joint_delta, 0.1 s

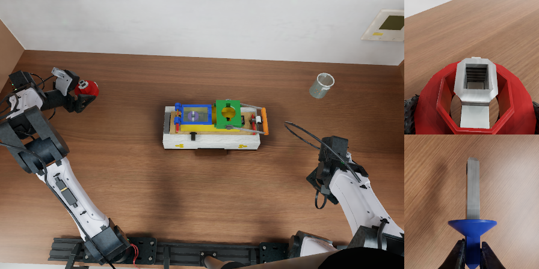R joints -13 72 34 -40 23 33, 193 -362 63, 8 -43 -90, -77 -60 22, 10. L joints 36 146 116 -39 57 65, 517 457 59, 66 -56 -50, -64 -77 0, 79. Camera -32 33 836, 45 0 -89, 3 -100 2

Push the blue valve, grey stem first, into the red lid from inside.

R500488520489496496490 L500500500500500500458
